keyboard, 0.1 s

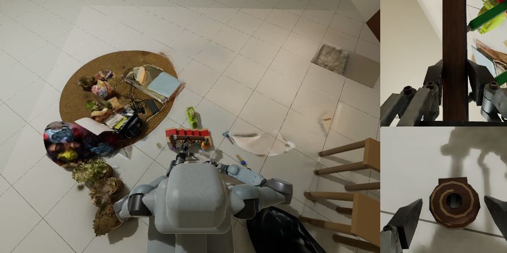R 153 1393 235, -67 70 25, 35 0 94, 73. L -2 1134 402, 26 26 93, -50 86 -10, 27. Camera 1453, 2 91 41, 100 -2 0

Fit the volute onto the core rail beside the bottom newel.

R> a1 f1 L> x27
